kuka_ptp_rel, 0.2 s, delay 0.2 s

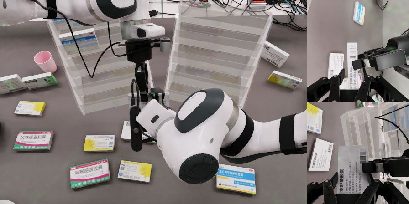R joints 57 13 10 -127 -90 142 46, 326 26 199, 74 25 -63, 65 1 76, 74. L joints -21 35 -25 -87 -17 93 48, 348 50 220, -64 -8 -76, -76 0 64, 50. Camera -23 2 799, 52 3 -86, 0 -100 -4

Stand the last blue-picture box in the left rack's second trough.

R: PTP_REL {A1 -0.04, A2 0.32, A3 0.02, A4 0.34, A5 0.10, A6 0.09, A7 -0.27}
R: GRIP(64.2)
L: GRIP(21.0)
